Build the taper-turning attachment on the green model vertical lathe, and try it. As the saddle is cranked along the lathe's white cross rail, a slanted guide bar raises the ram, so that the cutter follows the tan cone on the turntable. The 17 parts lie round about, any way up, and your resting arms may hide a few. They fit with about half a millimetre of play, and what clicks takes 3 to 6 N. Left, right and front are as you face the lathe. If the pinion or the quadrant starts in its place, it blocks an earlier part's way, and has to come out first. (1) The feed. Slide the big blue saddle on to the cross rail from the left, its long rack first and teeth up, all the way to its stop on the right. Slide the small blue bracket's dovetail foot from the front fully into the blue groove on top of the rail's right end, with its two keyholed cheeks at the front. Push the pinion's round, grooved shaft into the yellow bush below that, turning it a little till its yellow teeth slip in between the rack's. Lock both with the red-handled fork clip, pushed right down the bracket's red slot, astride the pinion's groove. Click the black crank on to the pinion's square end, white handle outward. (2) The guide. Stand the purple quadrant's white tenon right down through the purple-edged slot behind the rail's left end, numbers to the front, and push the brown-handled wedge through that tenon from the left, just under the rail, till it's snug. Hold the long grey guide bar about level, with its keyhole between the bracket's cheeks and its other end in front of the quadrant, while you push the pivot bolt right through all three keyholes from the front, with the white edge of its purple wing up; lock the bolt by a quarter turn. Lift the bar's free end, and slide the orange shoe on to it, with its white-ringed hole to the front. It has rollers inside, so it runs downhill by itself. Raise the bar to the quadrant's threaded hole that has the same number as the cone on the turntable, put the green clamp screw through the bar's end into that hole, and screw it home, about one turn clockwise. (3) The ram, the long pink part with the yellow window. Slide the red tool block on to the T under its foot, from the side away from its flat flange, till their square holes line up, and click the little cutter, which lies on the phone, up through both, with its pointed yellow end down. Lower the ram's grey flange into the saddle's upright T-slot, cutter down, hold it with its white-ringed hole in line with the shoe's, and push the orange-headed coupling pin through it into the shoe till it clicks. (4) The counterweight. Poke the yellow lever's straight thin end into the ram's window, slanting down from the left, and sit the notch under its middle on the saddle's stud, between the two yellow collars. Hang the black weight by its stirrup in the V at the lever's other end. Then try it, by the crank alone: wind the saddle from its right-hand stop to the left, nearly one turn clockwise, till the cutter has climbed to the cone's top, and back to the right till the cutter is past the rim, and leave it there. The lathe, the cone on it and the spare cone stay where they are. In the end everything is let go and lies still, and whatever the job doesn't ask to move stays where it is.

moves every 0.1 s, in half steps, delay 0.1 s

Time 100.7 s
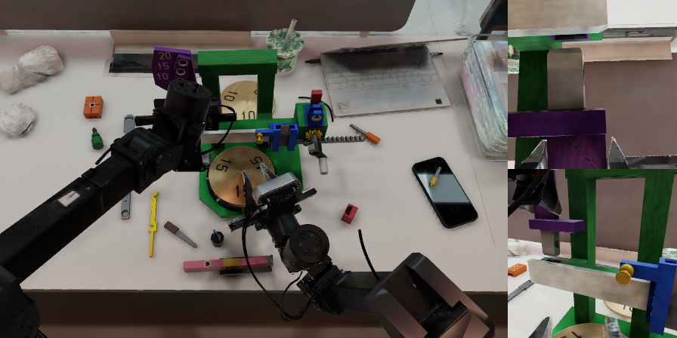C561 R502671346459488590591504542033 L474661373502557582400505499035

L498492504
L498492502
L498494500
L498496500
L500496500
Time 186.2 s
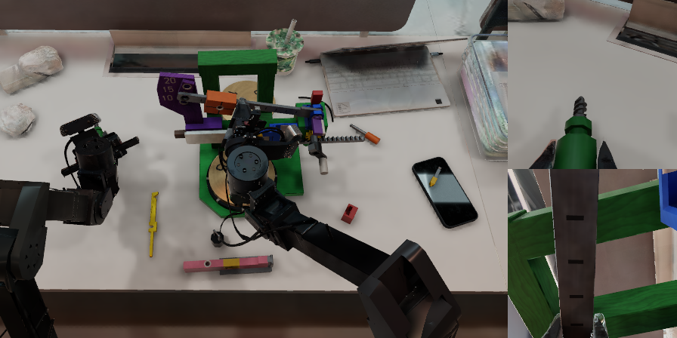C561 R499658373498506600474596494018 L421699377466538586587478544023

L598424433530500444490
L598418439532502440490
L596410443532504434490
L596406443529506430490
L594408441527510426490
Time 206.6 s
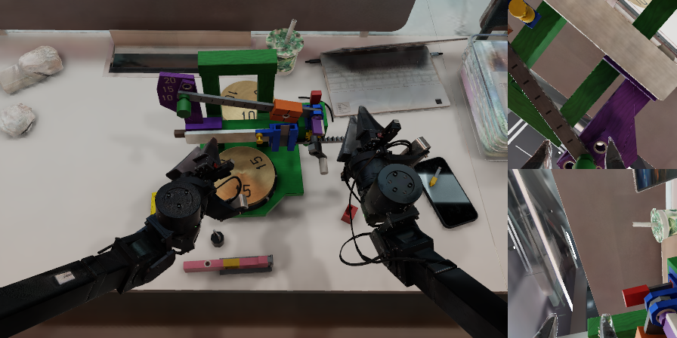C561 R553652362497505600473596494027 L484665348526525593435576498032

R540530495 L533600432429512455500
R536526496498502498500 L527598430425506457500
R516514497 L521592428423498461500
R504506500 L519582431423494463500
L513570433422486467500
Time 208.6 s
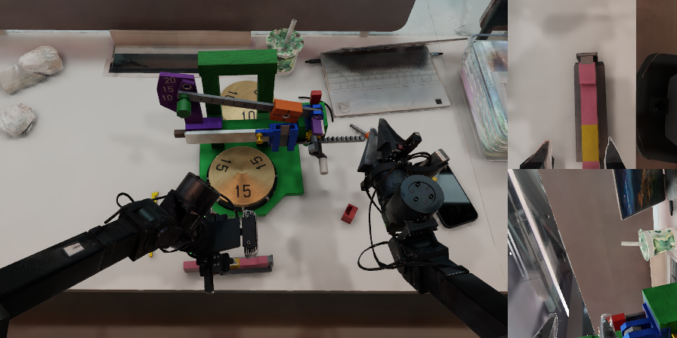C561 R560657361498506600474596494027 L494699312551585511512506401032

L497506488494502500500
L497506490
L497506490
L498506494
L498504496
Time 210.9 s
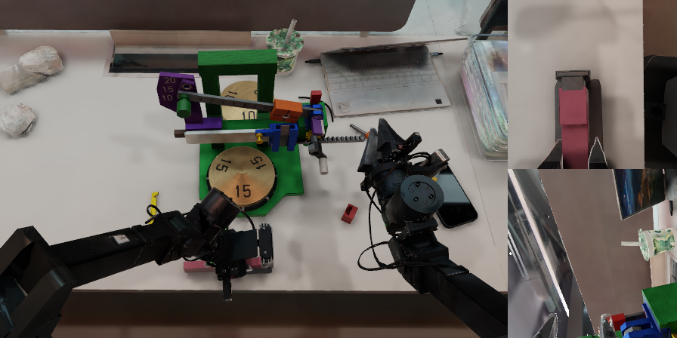C561 R560657361498506600474596494027 L501713310551586507511502401015

L502498506502498502492
L500498504502500500492
hold
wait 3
R494520500493494480509 L500476500502502500490
R490538503485486461509 L500452500502504500490
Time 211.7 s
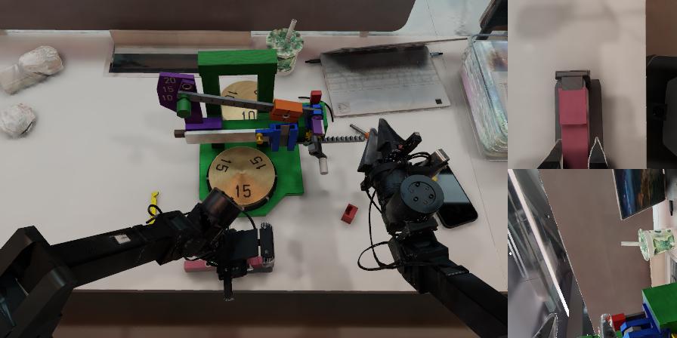C561 R560658361497507600477597493030 L501712311550586508512502401015

R492554503480480445515 L511412517519510487490
R498556504480478439511 L525386536536514475490
R502556500481472433506 L523394549552518466490
R506560496483468427500 L518410553562520464490
R507562489485464427500 L507426550568520465490
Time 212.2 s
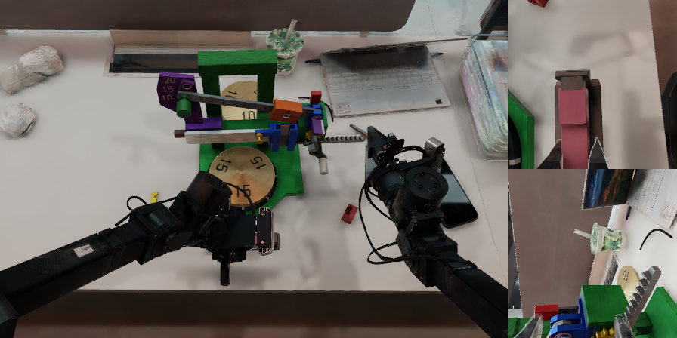C561 R559669361484526595527594479045 L504692319565572526505530405015

R505560486485460427500 L505426546570520465490
R507558480489454431500 L499420538574516467490
R506558476492448434500 L494416532576514469490
R508560469496444438500 L488416523572510473490
R506556466498440440500 L483418515571508477490
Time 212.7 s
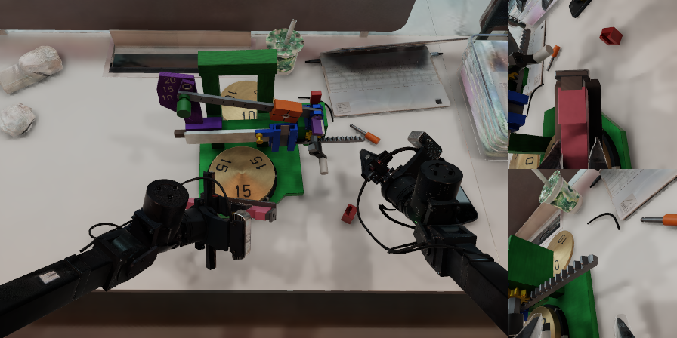C561 R560682357468545584576565494045 L500678327580536548508573432015

R505556462502436446500 L480424505563506482490
R505558458507432449500 L478430499557504484490
R507558451513430457500 L480442493545502487490
R505554450518428463500 L481452491538502491490
R505550450524430470500 L485466491530502494490
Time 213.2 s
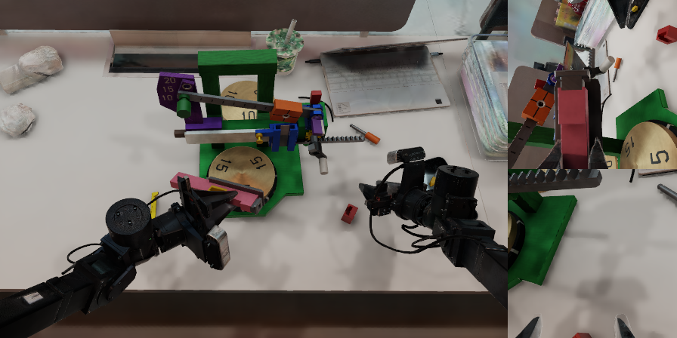C561 R561695347447555565585532542045 L495667327583509555514592463015

R505546450528432476500 L487476493522502495490
R505536454531440482500 L494482494514502495490
R503530456531446488500 L500482496510502495490
R502520464530456492500 L502482498508502497490
R502514468524466496500 L502484498506500498490
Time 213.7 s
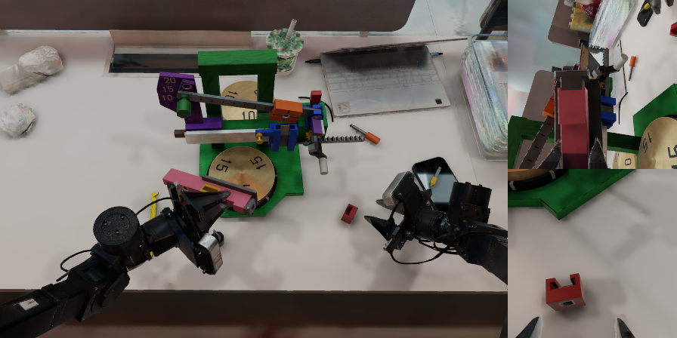C561 R562703337429550550560506580045 L493666327583504555515594470015

R502508476516478501500 L502488498
R503508482508486503500 L502490500
R499502488502492504500 L502490500
R495498490500496506500 L500492500
R495496492498498506500 L500494502
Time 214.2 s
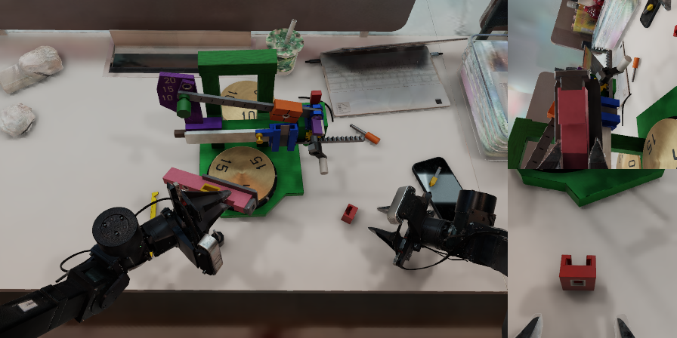C561 R563705335425547547551497586045 L493664326583503555515595471015

R495498492496498506500 L500496502
R495498492496500506500
R495498492496500506500
R498498494
hold
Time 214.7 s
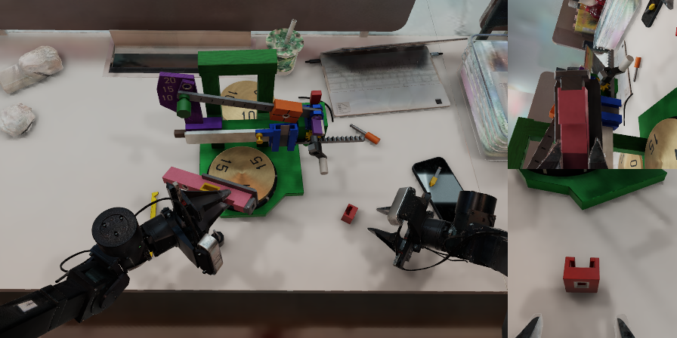C561 R563705334424545546551498586045 L493664327583503556516595472015

hold
hold
hold
R487508517502502498500
R474518536506504498500
R466526536504504496500
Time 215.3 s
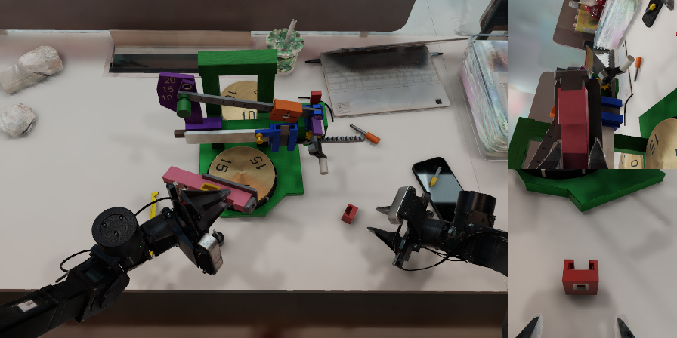C561 R561706336424544547552498586045 L493664327583503556516595472015

R466530528
R469526520500500498500
R475524518
R483518513
R487512513500500496500
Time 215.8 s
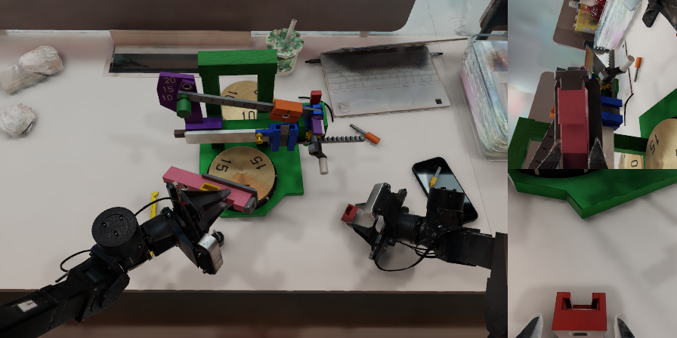C561 R552711340423545546551499586045 L493664327583503556516595472015

R495508508
R500506506
R502506504500502498470
R502506504502502498470
R502504504502502496483
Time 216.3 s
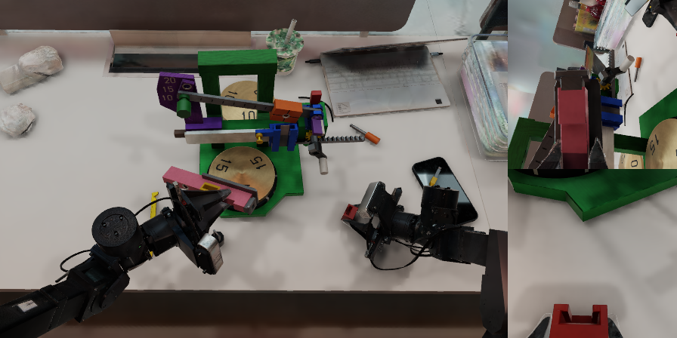C561 R551712340423545545550499586030 L493664327583503556516595472015

R502504504502502496487
R502504504500502496487
R502504504500502496487
R502504502
R504504502
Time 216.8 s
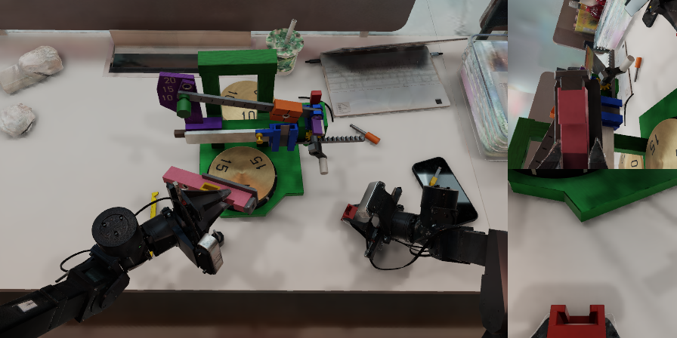C561 R551712341423545546551498586030 L493664327583503556516595472015

R504504502
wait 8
R498474500496504504490
R492446501493506511490
R453418491478508532490
R417402482467508548490
R391396463452506561490
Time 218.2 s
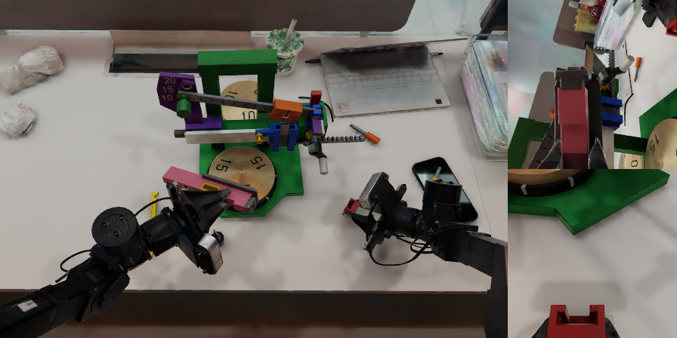C561 R547702341425546548559514580030 L493664327583503556516595472015

R389396453442504566490
R392398443436502564490
R395400435434498563490
R403402426430494559490
R409404422428490555490
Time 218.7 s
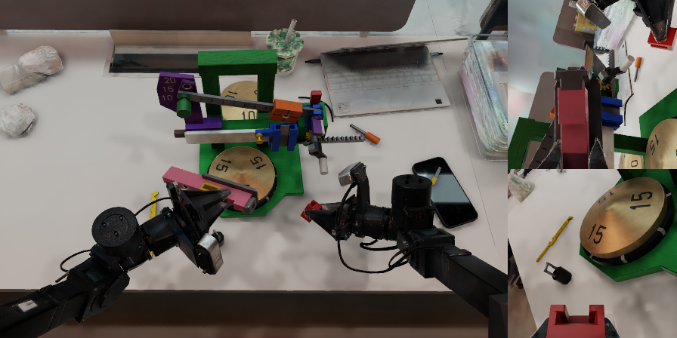C561 R524684330412532535547572551030 L493664327583502556516595472015

R414406420425486547490
R420410417425482543490
R430418421426480537490
R437424426430478533490
R442430446437478524490
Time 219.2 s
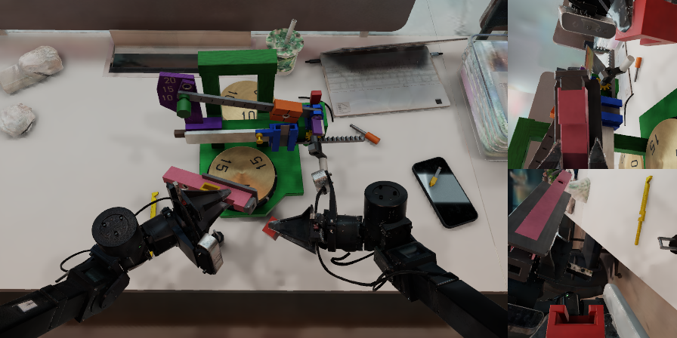C561 R506669315403521515521598500030 L493664327583502556516595472015

R445436464445478520490
R451446483461478517490
R453458493473478512490
R476470504487482509490
R499480510497488508490
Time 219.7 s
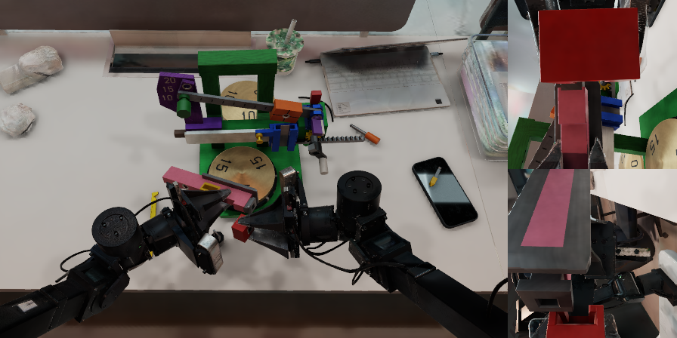C561 R495661314401516503514595471030 L493664327583502556516595472015

R506488502500490506490
R503484492502488506490
R499482484504488506490
R499484484504488506490
R501486484504488506490
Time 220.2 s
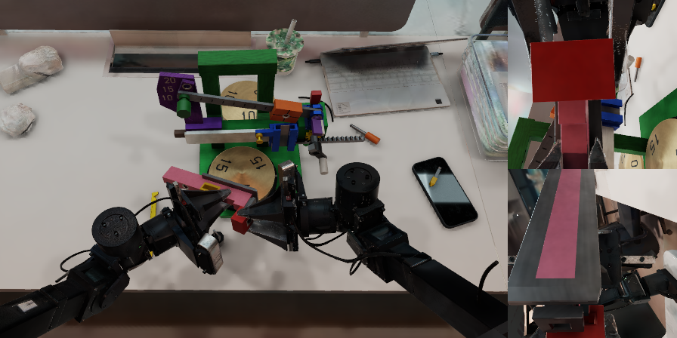C561 R496662317401515503514594469030 L493664327583502556516595472015

R501486484504488506490
R499488488504492504490
R500492494
R500494498
R500496498
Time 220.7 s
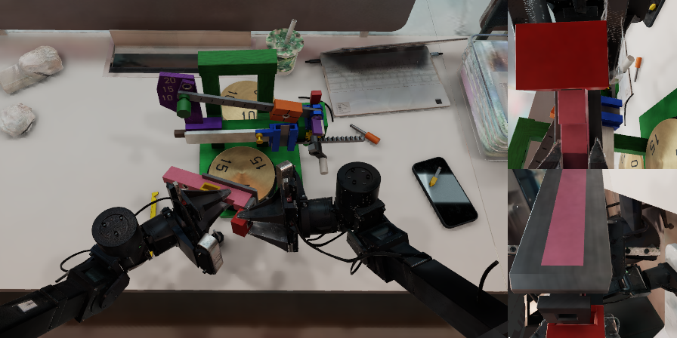C561 R496660315401513499513595471030 L493664327583502556516595472015

hold
hold
hold
R502500500502496500490
R504502502502494498490
R504504502
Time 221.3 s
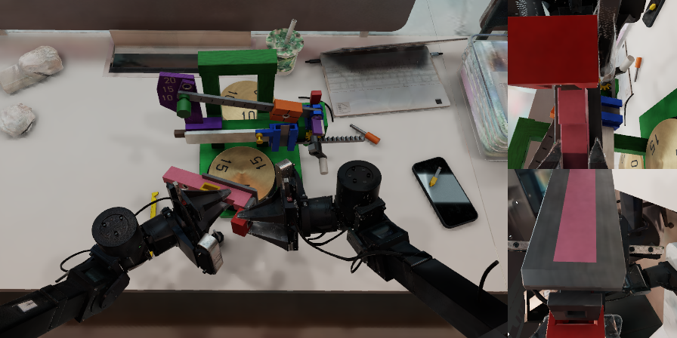C561 R496659315401513497513595473030 L493664327583502556516595472015

R502508500
R502506500
R500504500
R500504500
hold
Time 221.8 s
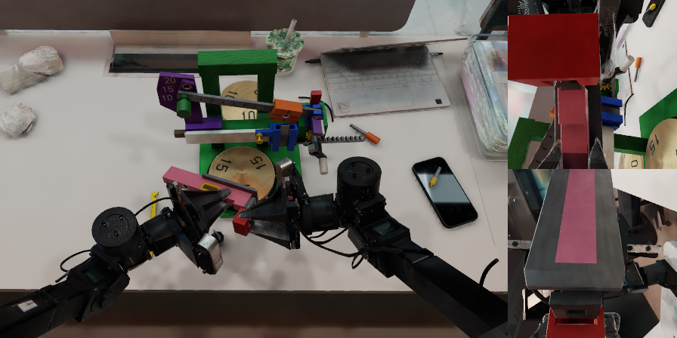C561 R496660315401514496514595473030 L493664327583502556516595472015

hold
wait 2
R500502502
R502502502504498498490
R502500504
R504502504
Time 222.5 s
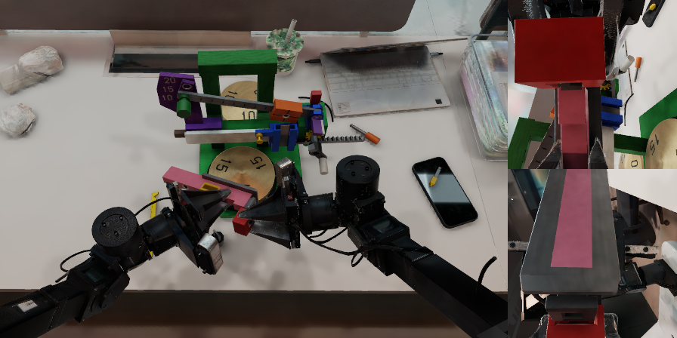C561 R496660315401515496515595474030 L493664327583502556516595472015

R504502504
R502502504
R502500504
R502502504
R502502504
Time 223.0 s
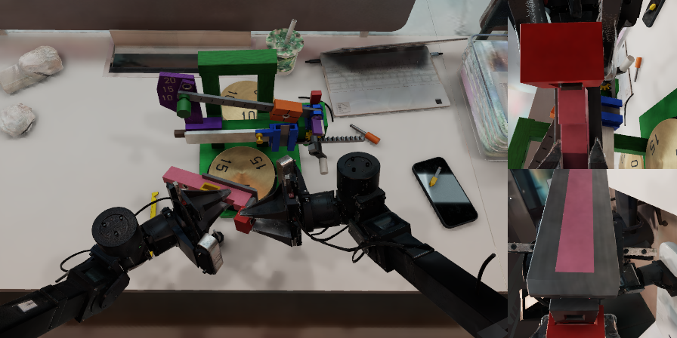C561 R497660316401515495516595474030 L493664327583502556516595472015

R502502504
R502500504
R504500506
R505502508
R505502510
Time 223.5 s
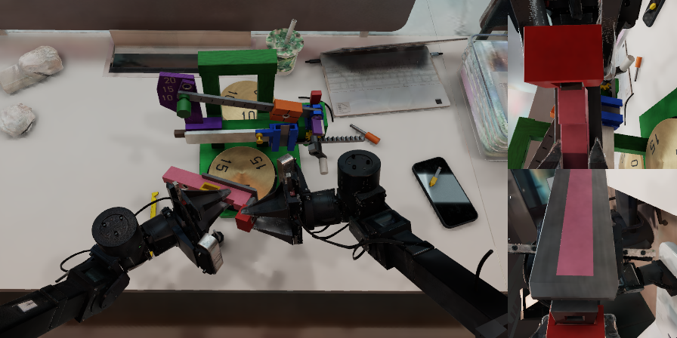C561 R498660317401515495516595474030 L493664327583503556516595472015

R502502506
hold
hold
hold
R502502506
R505504512
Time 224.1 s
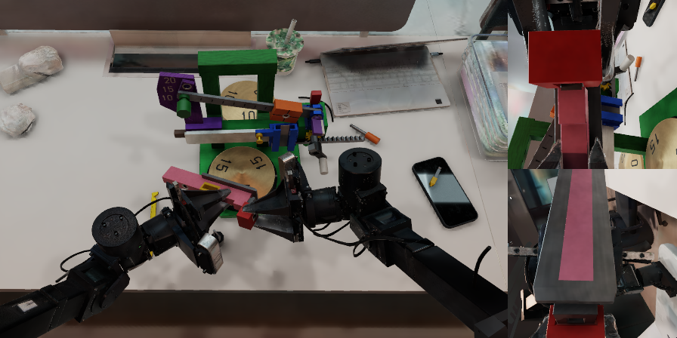C561 R498661318401515495516595474030 L493664327583503556516595472015

R507504516
R507504516
R505504510
R505504510
R507504514
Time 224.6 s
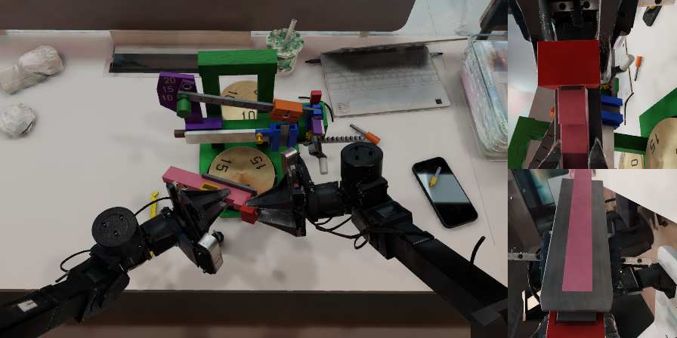C561 R499661320401514494515595474030 L493664327583503556516595472015

R507504514
R505504512
R505504512
R505504512502506498490
R505504512502506498490
